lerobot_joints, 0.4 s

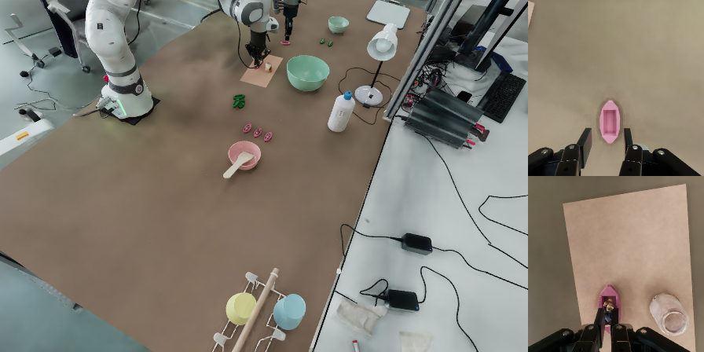R joints 45 35 16 -111 -16 145 -19, 299 13 27, 0 0 -100, 100 2 0, 11. L joints -3 10 -30 -153 16 161 105, 339 287 48, 0 0 -100, -47 88 0, 37. Camera 861 -1142 883, -21 53 -82, 89 45 6
{"right_j1.pos": 45.0, "right_j2.pos": 35.1, "right_j3.pos": 16.2, "right_j4.pos": -111.4, "right_j5.pos": -16.3, "right_j6.pos": 144.6, "right_j7.pos": -19.0, "right_grip.pos": 13, "left_j1.pos": -2.9, "left_j2.pos": 9.6, "left_j3.pos": -29.6, "left_j4.pos": -153.3, "left_j5.pos": 16.0, "left_j6.pos": 160.8, "left_j7.pos": 105.0, "left_grip.pos": 42}

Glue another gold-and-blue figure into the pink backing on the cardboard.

{"right_j1.pos": 45.0, "right_j2.pos": 35.2, "right_j3.pos": 16.3, "right_j4.pos": -111.1, "right_j5.pos": -16.2, "right_j6.pos": 144.2, "right_j7.pos": -19.1, "right_grip.pos": 5, "left_j1.pos": -2.9, "left_j2.pos": 9.6, "left_j3.pos": -29.6, "left_j4.pos": -153.3, "left_j5.pos": 16.0, "left_j6.pos": 160.8, "left_j7.pos": 105.0, "left_grip.pos": 42}
